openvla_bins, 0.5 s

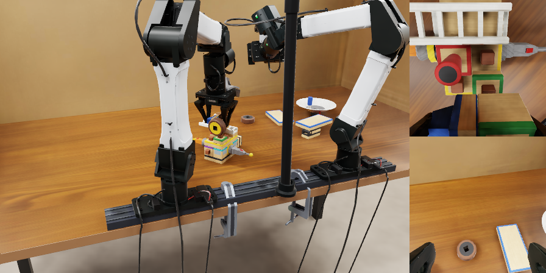R 194 -264 1220, -4 6 100, 100 -8 4, 71. L 35 -46 1064, 6 90 44, 83 20 -52, 63. Camera 517, -1 -92 -40

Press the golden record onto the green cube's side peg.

128 128 128 128 128 128 191 128 130 131 126 128 129 61
